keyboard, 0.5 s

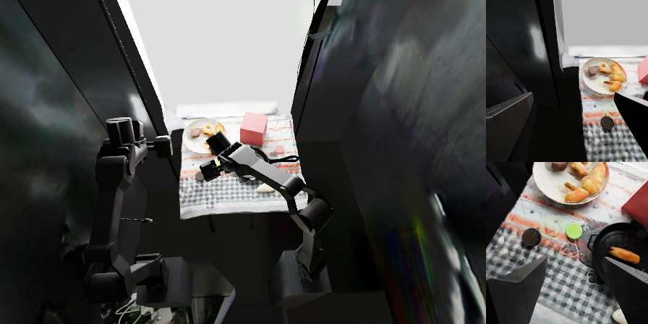R -65 842 515, -22 84 49, 90 -2 44, 59. L -303 686 499, -5 63 77, 100 1 6, 86. Camera 984, 0 85 53, 100 0 0

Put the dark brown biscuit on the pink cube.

R> a80 f65 s4 k4 q6 l2 z2
